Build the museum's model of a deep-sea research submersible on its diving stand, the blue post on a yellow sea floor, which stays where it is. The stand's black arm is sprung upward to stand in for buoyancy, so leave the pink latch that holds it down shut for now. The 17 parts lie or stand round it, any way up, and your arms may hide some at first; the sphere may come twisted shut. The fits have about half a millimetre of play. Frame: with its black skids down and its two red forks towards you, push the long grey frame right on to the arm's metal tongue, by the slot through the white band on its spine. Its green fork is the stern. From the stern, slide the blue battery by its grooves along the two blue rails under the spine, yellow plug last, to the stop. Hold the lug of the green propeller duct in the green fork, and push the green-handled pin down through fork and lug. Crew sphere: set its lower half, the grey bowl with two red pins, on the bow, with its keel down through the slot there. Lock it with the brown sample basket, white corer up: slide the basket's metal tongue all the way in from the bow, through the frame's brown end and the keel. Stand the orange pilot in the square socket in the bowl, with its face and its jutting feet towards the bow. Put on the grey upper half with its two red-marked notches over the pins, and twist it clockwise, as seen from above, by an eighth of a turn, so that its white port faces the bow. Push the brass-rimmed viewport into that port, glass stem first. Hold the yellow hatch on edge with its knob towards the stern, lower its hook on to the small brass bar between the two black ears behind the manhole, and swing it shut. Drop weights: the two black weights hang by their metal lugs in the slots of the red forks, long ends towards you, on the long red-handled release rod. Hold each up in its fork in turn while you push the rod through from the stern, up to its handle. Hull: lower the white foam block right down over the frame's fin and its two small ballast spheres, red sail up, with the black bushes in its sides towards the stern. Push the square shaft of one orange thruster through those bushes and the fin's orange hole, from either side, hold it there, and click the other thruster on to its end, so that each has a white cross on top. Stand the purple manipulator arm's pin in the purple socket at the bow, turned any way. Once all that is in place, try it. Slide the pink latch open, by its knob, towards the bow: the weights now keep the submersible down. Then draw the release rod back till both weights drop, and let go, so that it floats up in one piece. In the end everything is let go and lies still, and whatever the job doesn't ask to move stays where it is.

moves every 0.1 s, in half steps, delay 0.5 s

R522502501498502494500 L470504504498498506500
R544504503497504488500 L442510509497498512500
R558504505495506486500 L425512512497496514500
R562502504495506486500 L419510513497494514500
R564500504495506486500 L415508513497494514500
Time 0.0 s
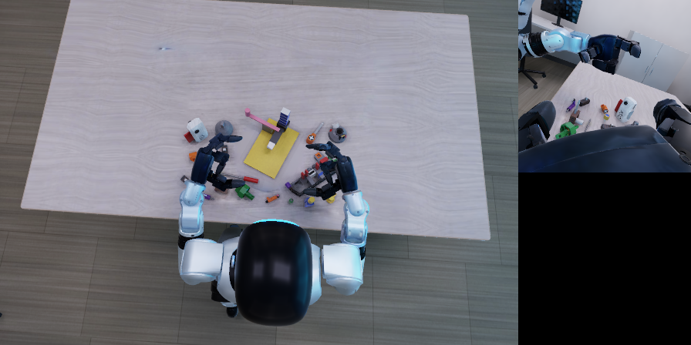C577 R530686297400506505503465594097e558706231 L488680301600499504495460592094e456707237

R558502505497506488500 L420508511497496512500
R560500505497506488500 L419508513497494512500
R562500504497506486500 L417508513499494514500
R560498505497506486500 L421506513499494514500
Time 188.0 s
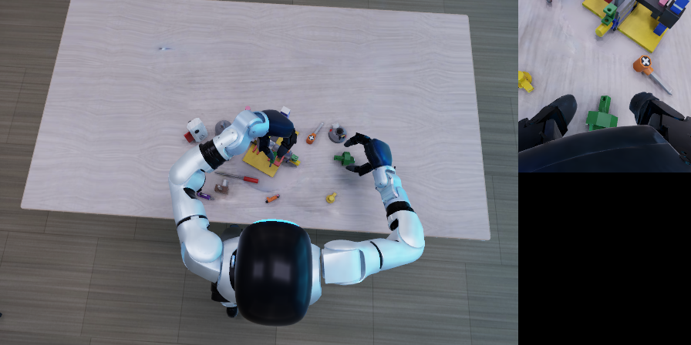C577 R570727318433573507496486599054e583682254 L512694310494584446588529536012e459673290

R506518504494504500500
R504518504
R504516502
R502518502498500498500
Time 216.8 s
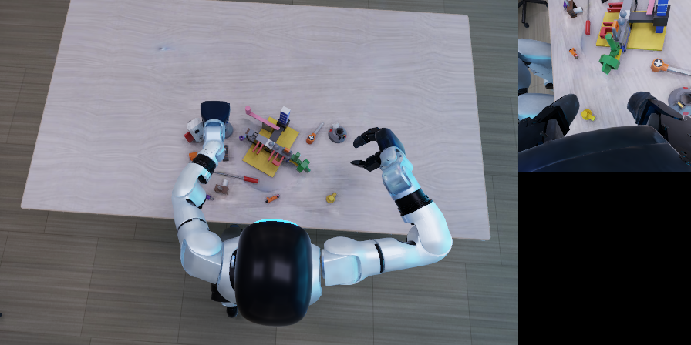C577 R566700312433574494524530592049e587661254 L473731346500600498519502598016e457687283

L500502498
hold
L500482498
L500464498
L508444494498502494490
L514434491495502490490
L519438487491504477490
L523448483484508465490
L523456479482508459490
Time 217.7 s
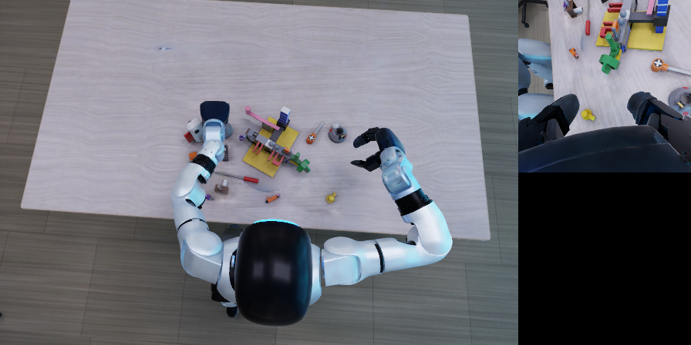C577 R566700312433574494524530592050e587661254 L473729345500600497519503598016e456687283

L525460477480508459490
L527462474480506459490
L523462475480504459490
L522462473479504457490
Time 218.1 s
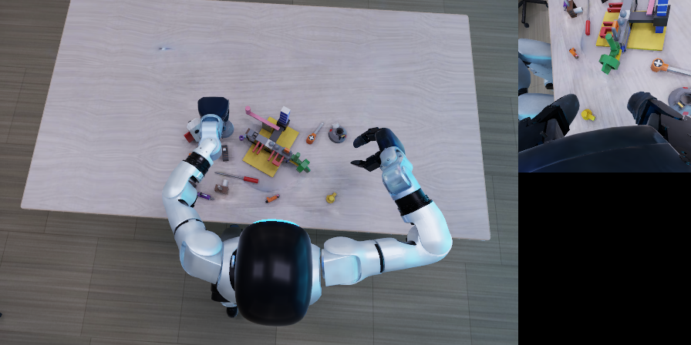C577 R566700312433574494524530592050e587661254 L474720343510599491521507598016e452684282

L522462473479504457490
L524462473481504455490
L523462475481504455490
L523462475481502455490
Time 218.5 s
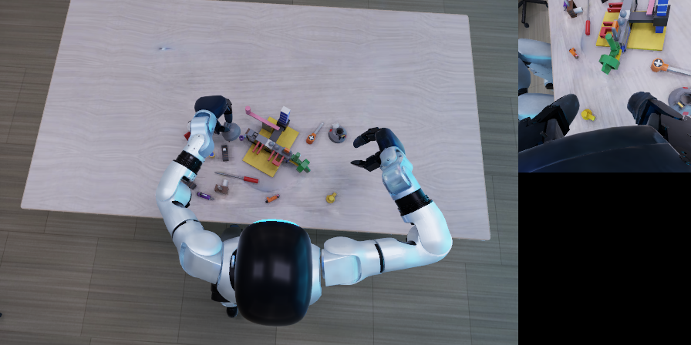C577 R566700312433574494524530592050e587661254 L478715339532592478526514596016e448682281

L523464475483502457490
L520466473483500457490
L522464473483500457490
L522464473483500455490
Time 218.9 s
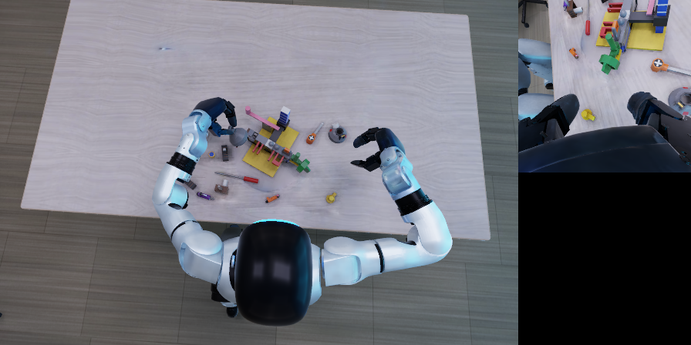C577 R566700312433574494524530592050e587661254 L481710334553578466531519593016e447683280

L524466471483500455490
L526468470483500455490
L526466470485498455490
L524466471485498453490
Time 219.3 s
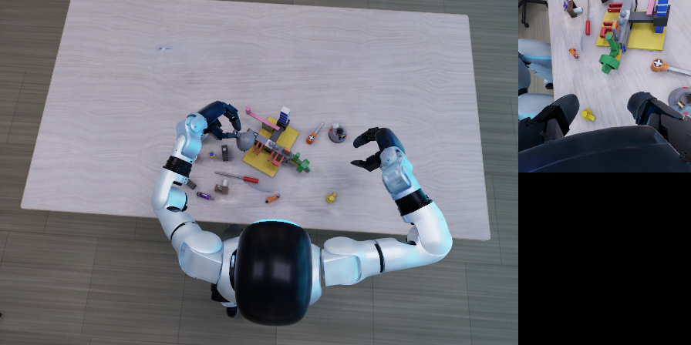C577 R566700312433574494524530592050e587661254 L484706330569559459536522591016e445685277

L522466471487496455490
L524466473487496455490
L522466471487494455490
L524468471489494455490
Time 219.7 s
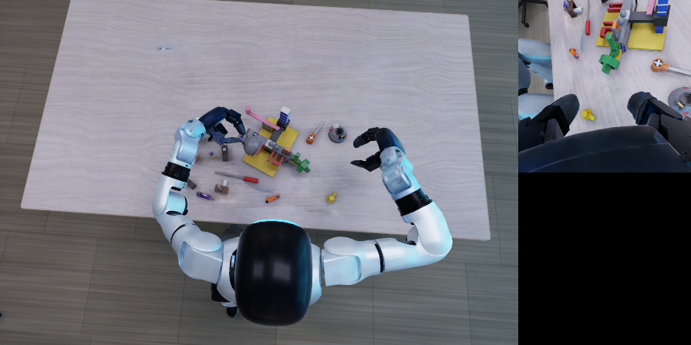C577 R566700312433574494524530592050e587661254 L488703325582535455540522589016e445688274

L522468469489492455490
L522468469491492454490
L522470469491492454490
L522472469491490454490e536542456
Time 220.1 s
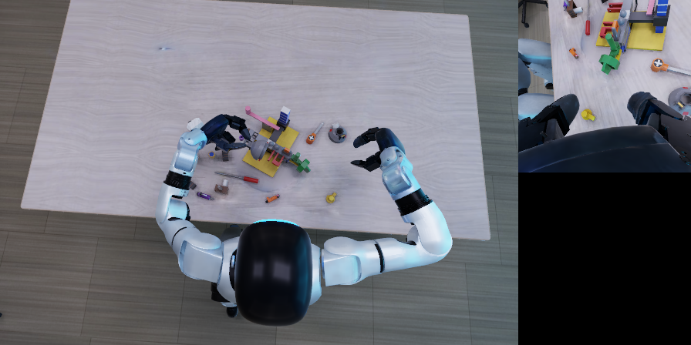C577 R566700312433574494524530592050e587661254 L492700320589508456542521589016e446693269

L524474467491490456490e539540454
L520476467494488458490
L522478465494488458490
L522480465496488458490
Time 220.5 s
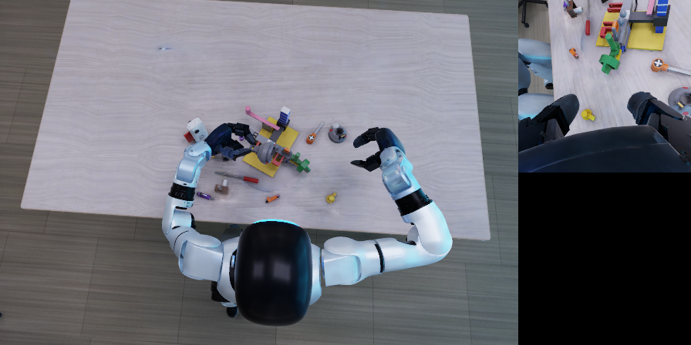C577 R566700312433574494524530592050e587661254 L496697315591482463540517590015e449700263

L520480469498488464490
L516482473500490470490
L513486479501496482490
L513488481501498484490
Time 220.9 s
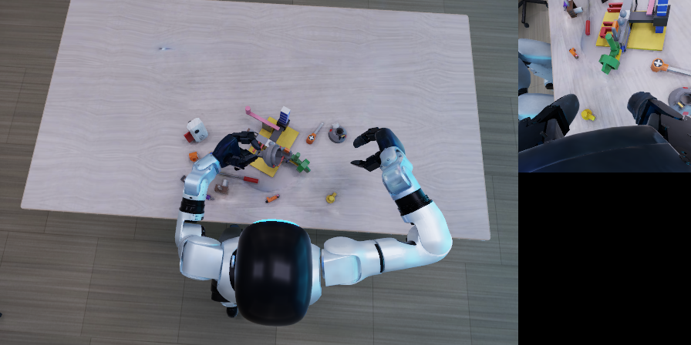C577 R566700312433574494524530592050e587661254 L500695310586457473536514592015e456706254

L515490479501498484490
L517490477501496480490
L517490477501496480490
L515490477501496482490
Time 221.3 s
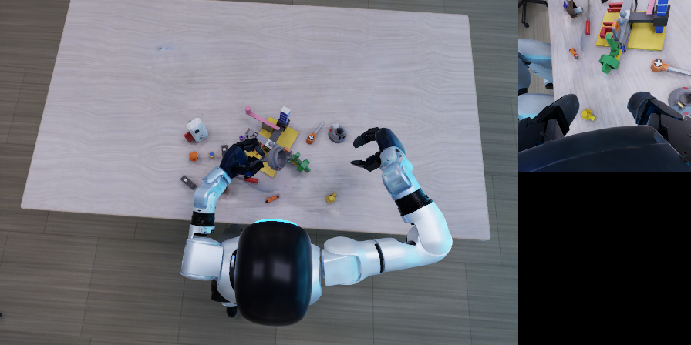C577 R566700312433574494524530592050e587661254 L502694307580443482529511595015e462709247

L511492481501500488490
L509492485502502494490
L507492490504504496490
L507492490504504496490
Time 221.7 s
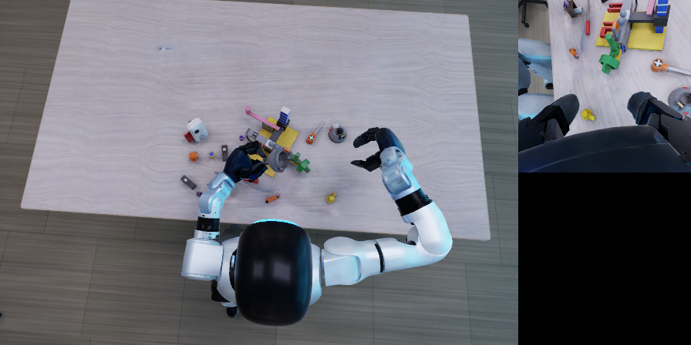C577 R566700312433574494524530592050e587661254 L503694305575436486526509596015e465710244

L507492490502504496490
L507494490
L507494490
L507494490
